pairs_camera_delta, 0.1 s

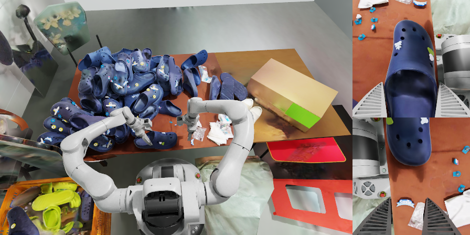R 90 125 1353, -4 58 82, 0 -82 58, 69. L -185 144 1370, 38 50 78, 9 82 -57, 105. Camera 1298, -1 -55 -84

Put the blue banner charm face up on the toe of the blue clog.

R: position x=+24 y=+14 z=+6 rotation rx=+1.0 ry=+3.1 rz=+1.4 grip=+2 | L: position x=+0 y=+0 z=+0 grip=-7
